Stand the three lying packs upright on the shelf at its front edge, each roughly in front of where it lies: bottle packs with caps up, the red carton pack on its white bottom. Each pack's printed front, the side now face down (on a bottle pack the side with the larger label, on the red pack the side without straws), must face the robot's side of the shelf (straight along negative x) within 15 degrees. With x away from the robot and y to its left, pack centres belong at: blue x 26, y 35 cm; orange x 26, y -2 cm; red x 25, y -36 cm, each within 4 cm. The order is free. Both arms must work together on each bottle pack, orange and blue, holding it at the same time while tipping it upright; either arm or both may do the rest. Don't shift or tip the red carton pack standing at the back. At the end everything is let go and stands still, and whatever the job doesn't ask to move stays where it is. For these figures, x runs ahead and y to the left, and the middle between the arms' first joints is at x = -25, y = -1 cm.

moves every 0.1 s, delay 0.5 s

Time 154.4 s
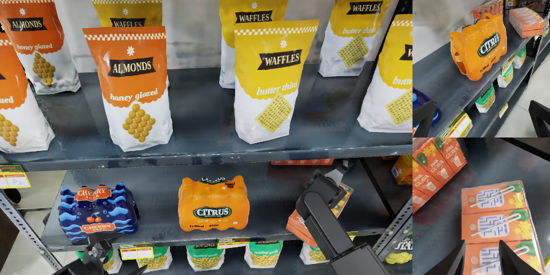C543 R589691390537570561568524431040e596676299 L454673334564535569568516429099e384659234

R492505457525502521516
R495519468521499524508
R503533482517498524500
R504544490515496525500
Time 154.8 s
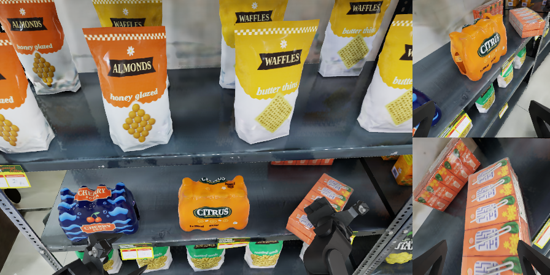C543 R582689369524548584560561448079e583694265 L454673334564535569568516429099e384659234

R502553493513496526500e502496488
R500556494512495527500e506499499
R498541496504496514500
R499522500497500504500
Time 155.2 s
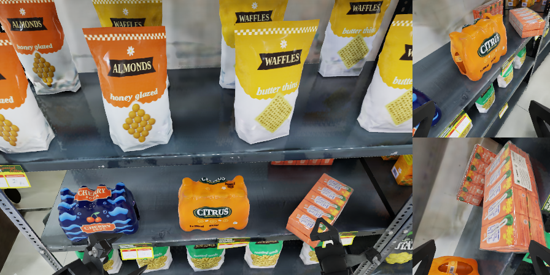C543 R578691355508519598536591479099e568696234 L454673334564535569568516429099e384659234

R496495503
R496489504503500500500
R496489504503500500500
R496490504503500500500
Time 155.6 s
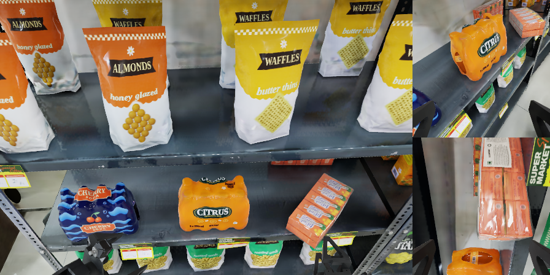C543 R579707352497500600502600500100e568695228 L454673334564535569568516429099e384659234

R496492503
R497495503
R498496502
R498498502
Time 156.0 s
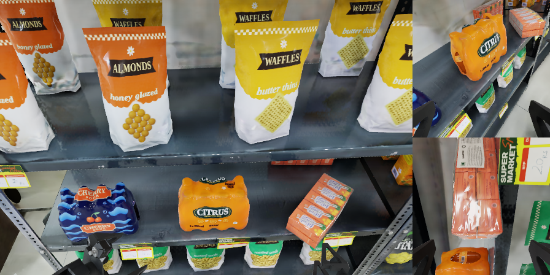C543 R579712351497503600500600497100e569695228 L454673334564535569568516429099e384659234

R498499500
hold
hold
hold
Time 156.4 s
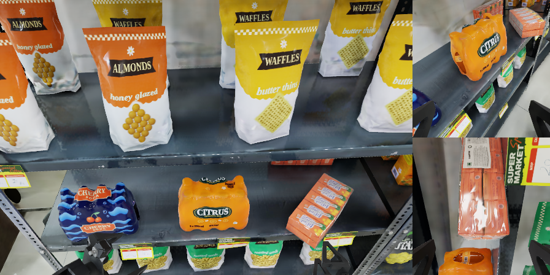C543 R579710352497501600501600499100e569695229 L454673334564535569568516429099e384659234

hold
R499501504500499500500
R499501509500498500500
R499501513500497500500
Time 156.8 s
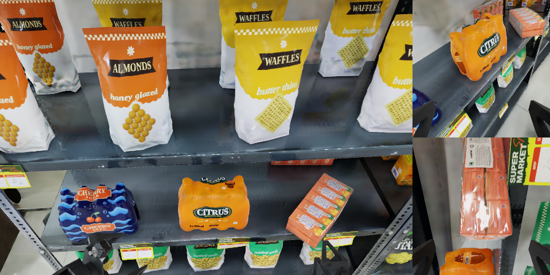C543 R579709352497500600500600500100e568695229 L454673334564535569568516429099e384659234

R498503513500497500500
R500505511499497500500
R501506511498497500500e517500510
R502504512e516500511
R501503512
R501503507
R500504506
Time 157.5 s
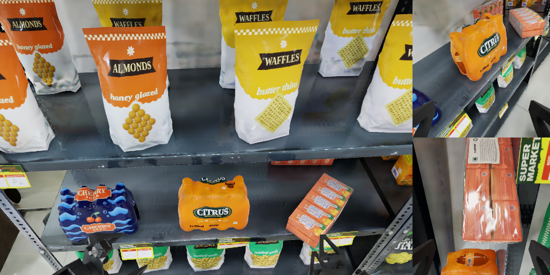C543 R578708356495499600500600501100e569696233 L454673334564535569568516429099e384659234

R501505506
R501504508
R501503508
R501504508
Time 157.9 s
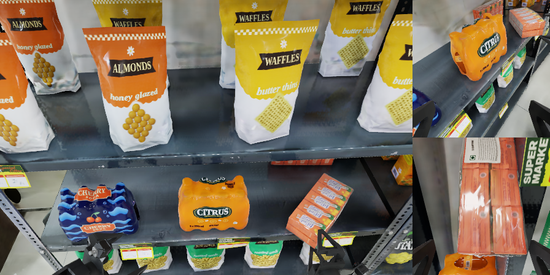C543 R577708360493499600500600501100e572696236 L454673334564535569568516429099e384659234

R501505508
R501504505
R502503502
R502504500499499499460
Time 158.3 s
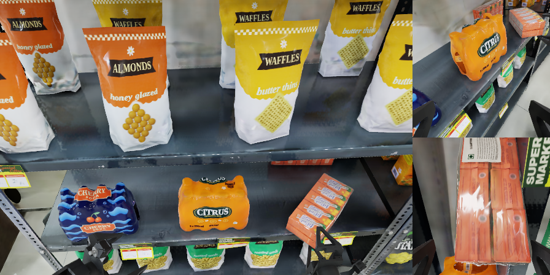C543 R577708363493499600500600501100e572697239 L454673334564535569568516429099e384659234

R502504500499499499460
R503504500499499499461
R503498500501499499479
R503498500501500499481
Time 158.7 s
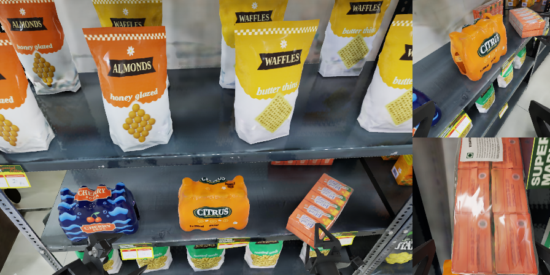C543 R577708365493499600499600501100e572697241 L454673334564535569568516429099e384659234

R502499500500500499481
R502498501500500500481
R502498500
R501498500
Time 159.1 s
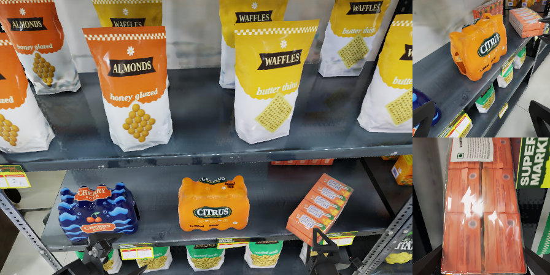C543 R577711365492501600499600499066e572697241 L454673334564535569568516429099e384659234

R502499500
hold
R499493502495500494490
R496487504489500488490
R494483504487500486490
R493483504488500487490
R493484503488500488490
R493484503488500487490
R493486501488500487490
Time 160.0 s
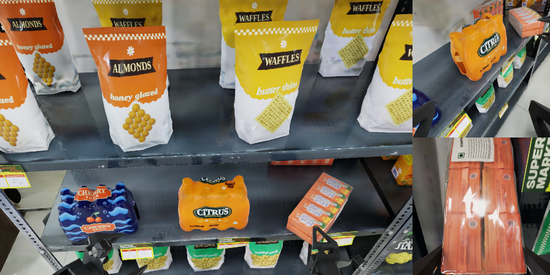C543 R577709366492507599506600494066e574697242 L454673334564535569568516429099e384659234

R493486500488500488490
R493487499488501488490
R492488500488502487490
R492489500488504488490
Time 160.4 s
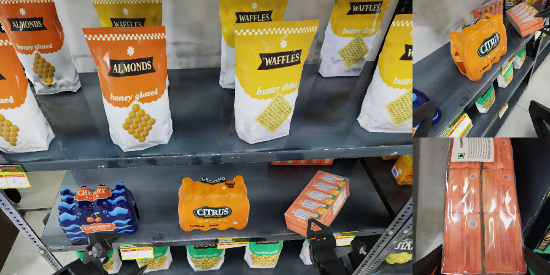C543 R575704367496528596527593474066e579696245 L454673334564535569568516429099e384659234

R491489502488505489490
R491490503488505489490
R491491504488505489490
R493492505488506488490e505486552
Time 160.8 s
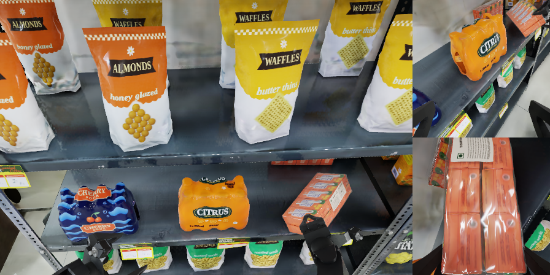C543 R573700366505546588544578456066e584695254 L454673334564535569568516429099e384659234

R494493507488507488490e488491547
R493496510487507490490
R490502511486508492490
R490506512485508492490e448507518
